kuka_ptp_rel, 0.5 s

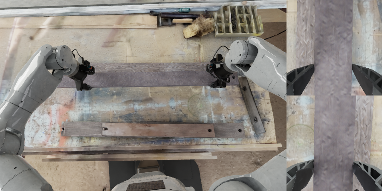R joints 16 -31 -44 -83 34 12 56, 426 -337 92, 1 17 -98, 100 -7 -1, 70. L joints 17 -40 -6 -78 -4 21 -75, 470 234 94, 0 -18 -98, -100 7 -1, 70. Camera 169 -16 911, 24 1 -97, -9 -100 -3

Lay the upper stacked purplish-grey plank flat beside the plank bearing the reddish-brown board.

R: PTP_REL {A1 0.90, A2 4.63, A3 -1.75, A4 -5.70, A5 -2.48, A6 1.26, A7 -2.15}
R: GRIP(49.6)
L: PTP_REL {A1 -0.01, A2 3.56, A3 3.52, A4 -6.51, A5 -2.32, A6 2.49, A7 4.02}
L: GRIP(49.9)
